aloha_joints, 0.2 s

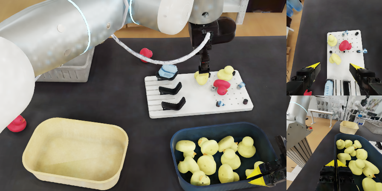R joints -11 -16 15 138 3 62 -97, 405 -209 54, -3 77 -64, 99 12 10, 5. L joints -21 -82 4 41 36 21 53, 746 -128 99, 13 -13 -98, -99 -4 -13, 76. Camera 101 35 683, 67 0 -75, -1 -100 -1
[-0.368, -1.435, 0.072, 0.708, 0.626, 0.364, 0.932, 0.90, -0.200, -0.282, 0.269, 2.402, 0.060, 1.082, -1.691, 0.05]

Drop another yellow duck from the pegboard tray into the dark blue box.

[-0.347, -1.475, 0.077, 0.692, 0.631, 0.398, 0.933, 0.91, -0.200, -0.282, 0.269, 2.402, 0.060, 1.082, -1.691, 0.00]
